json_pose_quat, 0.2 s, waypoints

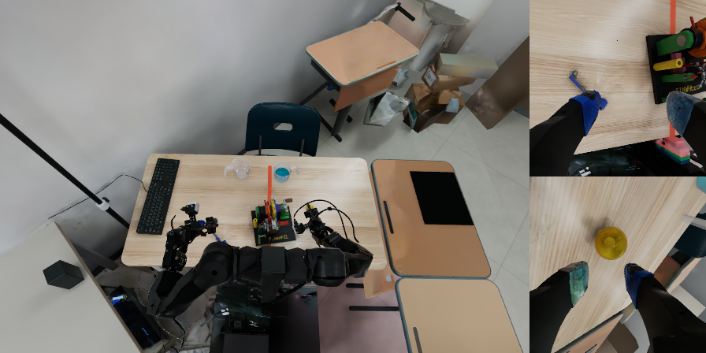R 330 -193 61, 70 4 -71, 64 40 65, 29. L 219 242 210, 57 -34 -75, -1 -91 41, 54. Camera -172 31 1268, 50 0 -87, 3 -100 2
{"right": {"position": [0.330, -0.193, 0.061], "rotation": [0.305, 0.500, 0.779, 0.223], "gripper": 0.029}, "left": {"position": [0.219, 0.242, 0.210], "rotation": [0.202, 0.934, 0.057, 0.290], "gripper": 0.054}}

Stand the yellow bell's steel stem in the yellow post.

{"right": {"position": [0.336, -0.195, 0.055], "rotation": [0.305, 0.499, 0.780, 0.223], "gripper": 0.030}, "left": {"rotation": [0.198, 0.935, 0.052, 0.290], "gripper": 0.055}}
